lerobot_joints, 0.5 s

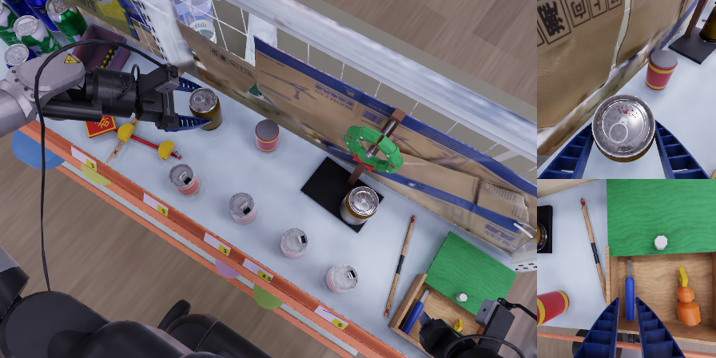R joints 14 -98 -17 -136 -88 56 -40, 321 -275 68, 36 23 -90, -6 -96 -26, 20. L joints -57 97 -78 -84 -1 -41 13, 465 333 79, 54 -65 -53, -77 -64 0, 65. Camera 201 4 843, 25 15 -96, 52 -85 0
{"right_j1.pos": 13.8, "right_j2.pos": -98.3, "right_j3.pos": -16.9, "right_j4.pos": -136.2, "right_j5.pos": -87.7, "right_j6.pos": 56.0, "right_j7.pos": -39.6, "right_grip.pos": 20, "left_j1.pos": -57.0, "left_j2.pos": 96.6, "left_j3.pos": -78.4, "left_j4.pos": -83.9, "left_j5.pos": -1.1, "left_j6.pos": -41.1, "left_j7.pos": 12.8, "left_grip.pos": 64}

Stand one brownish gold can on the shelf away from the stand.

{"right_j1.pos": 13.8, "right_j2.pos": -98.3, "right_j3.pos": -16.9, "right_j4.pos": -136.2, "right_j5.pos": -87.7, "right_j6.pos": 56.0, "right_j7.pos": -39.6, "right_grip.pos": 19, "left_j1.pos": -56.1, "left_j2.pos": 95.4, "left_j3.pos": -78.3, "left_j4.pos": -83.0, "left_j5.pos": -0.6, "left_j6.pos": -41.0, "left_j7.pos": 14.0, "left_grip.pos": 54}
